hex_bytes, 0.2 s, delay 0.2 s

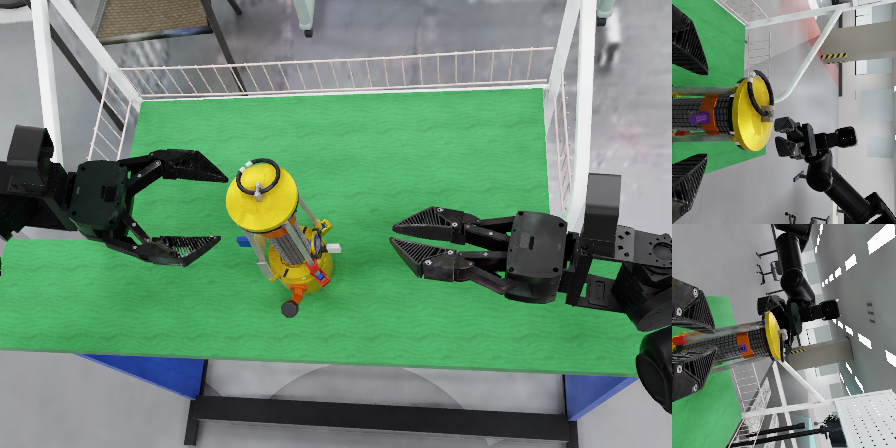R -39 661 267, -97 4 25, 25 20 95, 14. L -233 654 310, 96 26 -3, -3 0 -100, 73. Camera 874, -15 91 39, 99 16 0

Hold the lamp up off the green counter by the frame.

800800800800800800D8C7FF8028288008008004E4
